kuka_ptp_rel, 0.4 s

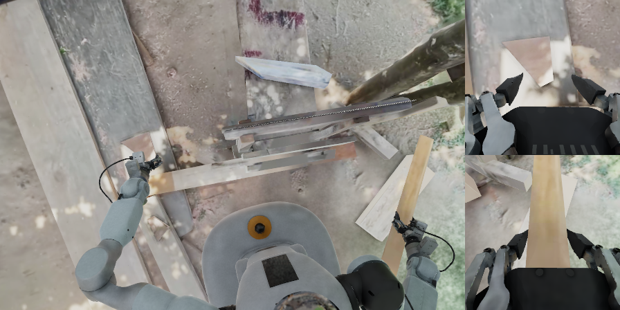R joints -121 78 72 86 37 -9 -19, -26 -626 116, 49 -36 -79, -56 -83 2, 70. L joints 5 -35 74 -69 -99 10 -10, 520 405 79, 47 -4 -88, -6 -100 1, 91. Camera 349 51 1524, 5 -1 -100, -26 -97 0

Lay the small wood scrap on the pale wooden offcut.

R: PTP_REL {A1 10.96, A2 1.39, A3 -0.33, A4 -1.84, A5 5.63, A6 -6.67, A7 15.28}
R: GRIP(28.2)
L: PTP_REL {A1 1.22, A2 -2.19, A3 -0.12, A4 3.87, A5 -0.70, A6 -0.23, A7 1.00}
L: GRIP(92.1)
